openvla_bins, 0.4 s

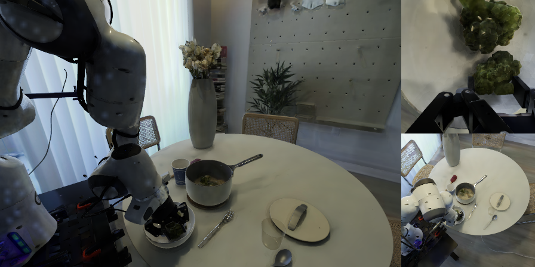R -80 325 637, 30 83 47, 91 -40 13, 47. Camera 590, -2 -92 -39

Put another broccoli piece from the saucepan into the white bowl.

128 128 128 128 128 128 184
